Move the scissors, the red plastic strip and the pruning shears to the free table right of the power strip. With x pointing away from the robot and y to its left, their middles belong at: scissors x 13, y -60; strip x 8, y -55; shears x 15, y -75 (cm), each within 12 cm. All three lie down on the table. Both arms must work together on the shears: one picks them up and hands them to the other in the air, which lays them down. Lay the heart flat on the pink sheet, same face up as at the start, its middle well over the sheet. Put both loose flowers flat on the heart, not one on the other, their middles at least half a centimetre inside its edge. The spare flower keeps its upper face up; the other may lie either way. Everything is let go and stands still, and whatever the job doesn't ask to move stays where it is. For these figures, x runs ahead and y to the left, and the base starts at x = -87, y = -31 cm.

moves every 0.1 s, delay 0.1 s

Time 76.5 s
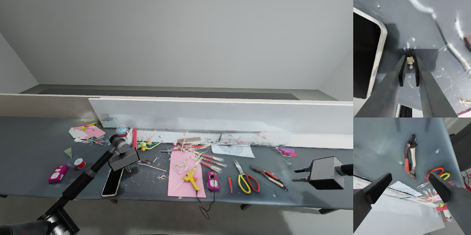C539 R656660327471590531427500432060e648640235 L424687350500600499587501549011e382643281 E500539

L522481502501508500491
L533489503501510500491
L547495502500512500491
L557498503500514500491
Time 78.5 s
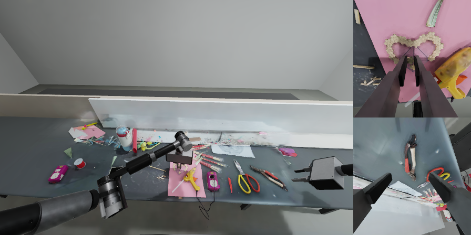C539 R656660327471590532427501432060e648640235 L503686353500600499598500483011e431623304 E500539

L499502501
L499506502
L500506502
L500505501
L500504500
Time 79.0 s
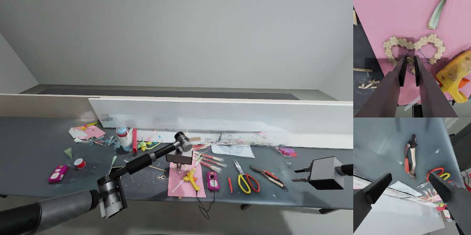C539 R656660327471590532427501432060e648640235 L503688354501600500599499483011e431623304 E500539

L499504500
L500504500
L500503500
hold
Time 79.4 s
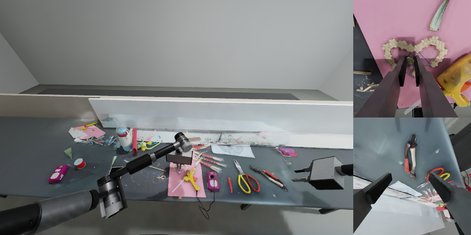C539 R656660327471590532427501432060e648640235 L503689355501600500599499483011e431623304 E500539

hold
hold
hold
L500500499500500500514
L500499499500500500510
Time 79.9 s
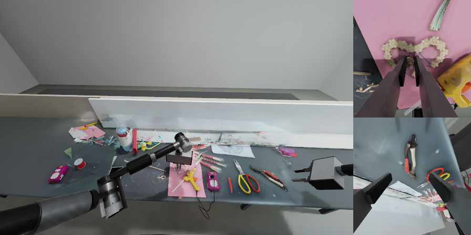C539 R656660327471590532427501432060e648640235 L503689354501600500599500483019e431623303 E500539

L500497500
L500495500
L500482500
L500470500
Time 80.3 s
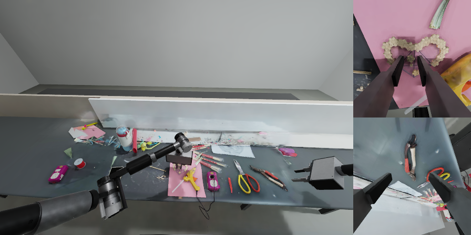C539 R656660327471590532427501432060e648640235 L503687354500600500598500482021e431623304 E500539

L500457498
L501449496
L502454497
L501463497
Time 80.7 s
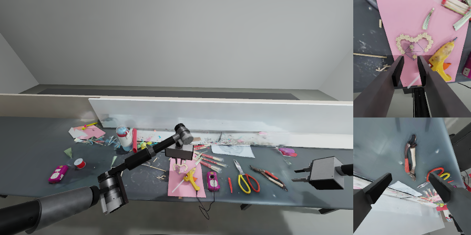C539 R656660327471590532427501432060e648640235 L503668352500600500598500482021e431619307 E500539

L501475498
L500485499e495490510
L500493499e494492508
L498498501
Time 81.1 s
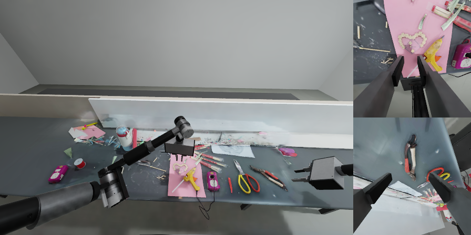C539 R656660327471590532427501432060e648640235 L503661351500600499599499483021e432616309 E500539

hold
hold
hold
hold
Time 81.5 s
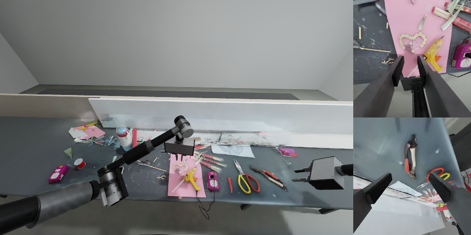C539 R656660327471590532427501432060e648640235 L503660351500600499598500483021e431616310 E500539

hold
hold
hold
hold
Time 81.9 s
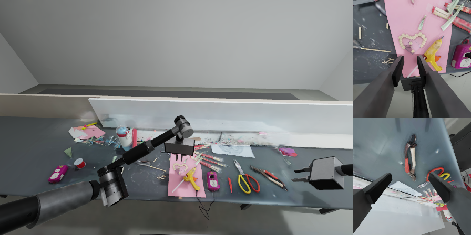C539 R656660327471590532427501432060e648640235 L503660351500600499599500483021e431616310 E500539

hold
hold
hold
hold
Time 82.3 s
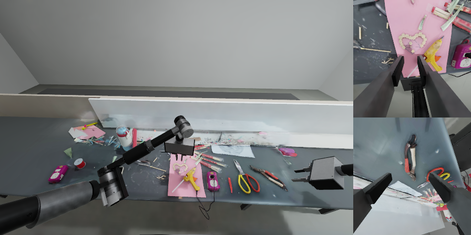C539 R656660327471590532427501432060e648640235 L503660351500600499599500483021e431616310 E500539

done
